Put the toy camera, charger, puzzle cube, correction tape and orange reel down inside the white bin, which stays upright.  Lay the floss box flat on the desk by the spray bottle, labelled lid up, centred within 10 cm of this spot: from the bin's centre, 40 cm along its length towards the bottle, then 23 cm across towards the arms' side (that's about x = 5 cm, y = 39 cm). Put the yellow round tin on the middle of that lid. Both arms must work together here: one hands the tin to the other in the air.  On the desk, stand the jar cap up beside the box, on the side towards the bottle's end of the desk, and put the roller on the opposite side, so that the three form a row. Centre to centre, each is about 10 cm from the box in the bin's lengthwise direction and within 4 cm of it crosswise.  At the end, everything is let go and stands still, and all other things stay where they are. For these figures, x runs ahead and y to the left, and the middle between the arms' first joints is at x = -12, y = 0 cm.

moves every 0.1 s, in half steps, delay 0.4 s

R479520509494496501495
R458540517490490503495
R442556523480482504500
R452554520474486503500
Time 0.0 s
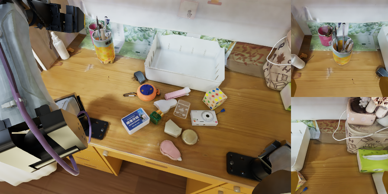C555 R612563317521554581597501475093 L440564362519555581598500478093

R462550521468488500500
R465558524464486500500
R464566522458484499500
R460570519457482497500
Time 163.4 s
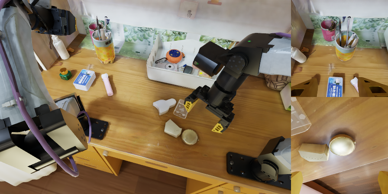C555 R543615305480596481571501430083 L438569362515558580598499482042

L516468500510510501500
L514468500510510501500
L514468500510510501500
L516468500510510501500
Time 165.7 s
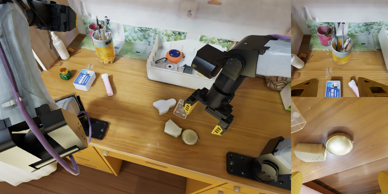C555 R543617303481596479571498430080 L440565362519555581597499477042

R468538520511520511500
R469536526511514511500
R476542519509508509500
R480530516507506507500
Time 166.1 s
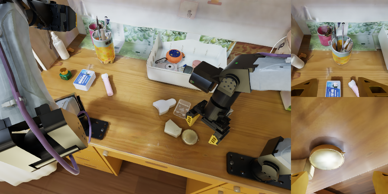C555 R545627298483596477564492423070 L440565362519555581597499477042

R478524519509504507500
R480522516507502507500
R483524512507502505500
R485522512507502505500
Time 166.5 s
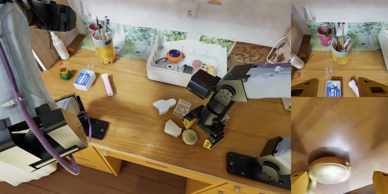C555 R543634298481596479559494419070 L440565362519555581597499477042

R486518514507502505500
R487516512504500504500
R493516509
R497508508
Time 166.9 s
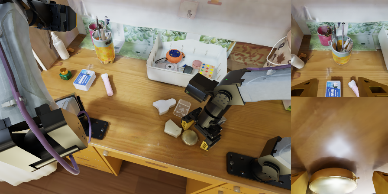C555 R542637299479596480558496419070 L440565362519555581597499477042

R499500508
R499500508504500500460
R499502508504500500460
R499502508504500500460
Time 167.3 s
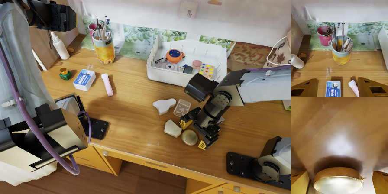C555 R540637299477596481558498419070 L440565362519555581597499477042

R499502508504500500460
R499502508504500500460
R499502508
R499502508
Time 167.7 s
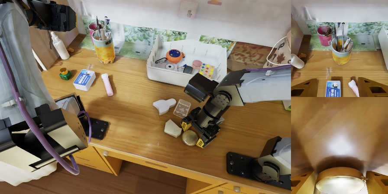C555 R540637299477596481558498419054 L440565362519555581597499477042

R499502508
R499500508
R499500506
R499500506
R499500506
R499500506
R499500506
R499500506
R499500506
R499500506
R499500506
R499500506
R499500506
R499500506
R499500506
R498500504
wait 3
R500500504
R500500504
hold
hold
R508474503 L521518489502508500540
R514448502 L544538479502516500540
R516436500 L549546474502518500526
R511418505496502502490 L555556473502522500506
R507414509492502501490 L550552478506518499500
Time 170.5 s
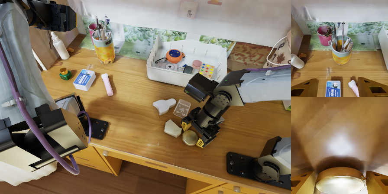C555 R540637299477596482558498419054 L440565362519555581597499477052

R504410516490502499490 L554562479504520500500
R506432503490500499490 L535544490504512500500
R499452508485502496490 L530534496508508499500
R490466517483504494490 L528534501508506499500
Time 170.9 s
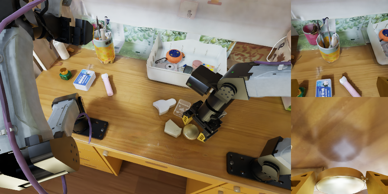C555 R540630304476596487557503418054 L449571356530555578594499465087

R474464537485506496490 L543546493510514499500
R479466529490504499490 L528532501510504497500
R477468529490506499490 L525528507510500497500
R475472531488506499490 L531528510511502495500
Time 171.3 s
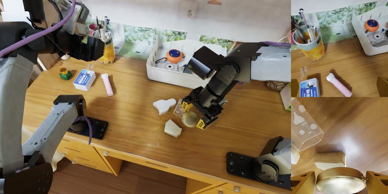C555 R538621310476596488555504417054 L458579352541556572587499451087

R465470544486508500490 L547538505511512493500
R475474529488508499490 L533528508511504493500
R475474527488508499490 L534520512513504490500
R475474527486510500490 L544516511513508488500
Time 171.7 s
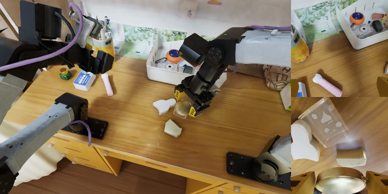C555 R532617319476596489553503416054 L466586347551556565579499439087

R465472544486512500490 L555526506513516488500
R475476529486512500490 L545518507511510489500
R477476527486512498490 L547514508511512487500
R475474527484512498490 L554512510512516486500
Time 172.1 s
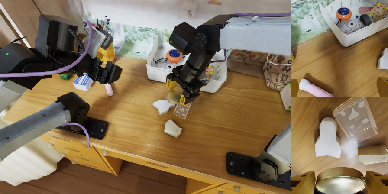C555 R525615329475596490552504415054 L472593345558556559571499430087

R465472542484514498490 L563520505511524487500
R468476540484512498490 L578528499509536487500
R475478531483510496490 L592528495511546487500
R495484505483508496490 L574514497512538486500
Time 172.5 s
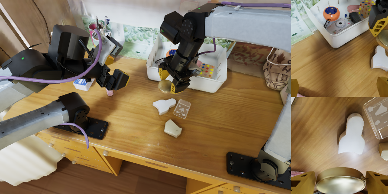C555 R518613339474596491549505413054 L479598344565554554564499423087

R509488487483506496490 L575502501514526486500
R519490472481506496490 L573490505516516484500
R517490476484506498490 L573496505512510486500
R514490478486506498490 L558504513511502489500
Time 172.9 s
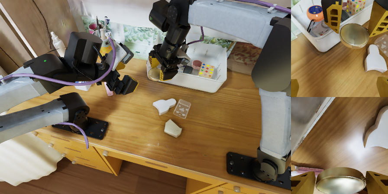C555 R509610350473596493546506411054 L488606343572555542552497415087

R510488481486506500490 L547498519511496487500
R510488481486506500490 L530492519510494485500
R510488481486506500490 L526490517508492485500
R510490481488506499490 L524492513507492487500
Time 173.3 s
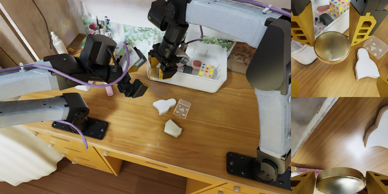C555 R510610350475596491546504411054 L498608342577554534541498409087

R508490481486506500490 L523494511507494489500
R508490481488506499490 L524494513507494491500
R508490483488504499490 L522494514505494491500
R508490481488504499490 L524492513505496491500
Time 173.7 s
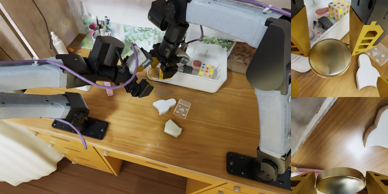C555 R510610350475596491545503411054 L503609344578552535541499409087

R508490481488504499490 L520486512507496489500
R508492481486504500490 L517478510507496487500
R508492481486504502490 L515474508509496487500
R508490481488504501490 L513478507507496487500
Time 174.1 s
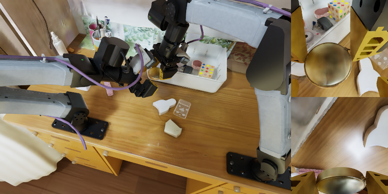C555 R510610350475596491545503411054 L505611345577554535542499409087

R508490481488504501490 L511480505507496489500
R508492481488504501490 L511480505505496489500
R508490481488504501490 L509482505505496489500
R508492481488504501490 L509482505505496489500
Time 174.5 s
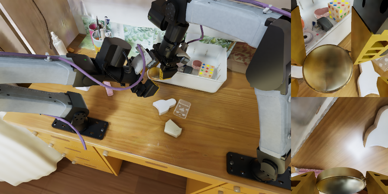C555 R510610350475596491545503411054 L506611345577553535542499409087

R508492481488504501490 L509482505505496489500
R508492481488504501490 L509482505505496491500
R508490481488504501490 L509482505505496491500
R508492481488504501490 L507484505505496491500
R508492481488504499490 L507484505505496491500
R508492481488504499490 L507486505505496491500
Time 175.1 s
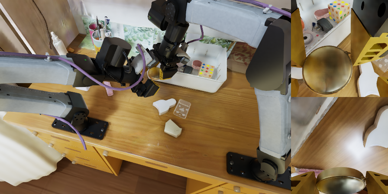C555 R510610350475596491545503411054 L506611345578552535542499409087

R508492481488504501490 L506488503505496493500
R506490483488504501490 L506488503503498494500
R506490483488504501490 L504490504503498494500
R506492483488504501490 L504490504503498494500
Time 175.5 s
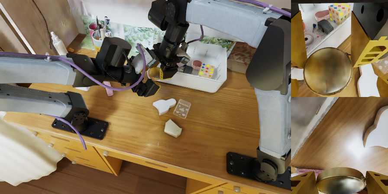C555 R510610350475596491545503411054 L507610346578552536542499409087

R504492483490504501490 L505490505503498494500
R504490485490504501490 L505490505503496494500
R504492485490504501490 L505490505503496494500
R504490483490504501490 L505490505503496494500
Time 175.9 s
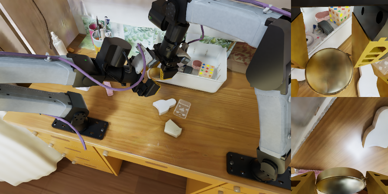C555 R511610350476597490545502411054 L507610345578551536542499409087

R504492483490504501490 L504490504503498494500
R504490483490502501490 L504490504503498494500
R504490483490502501490 L502492504504498496500
R504490483490502501490 L502494502
R502490484490502503490 L502496502
R502490484490502503490 L503498508
R502490484490502503490 L505500511
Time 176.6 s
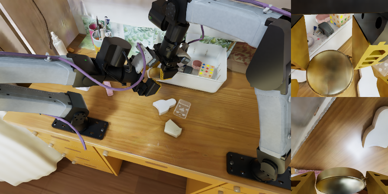C555 R511610350476597490544502410054 L507609346578550536542499409087

R504490483490502501490 L505500511
R504490483490502501490 L506500513
R502490486490502501490 L506498515
R503490488492502503490 L504498514
R501490490492502503490 L505494507
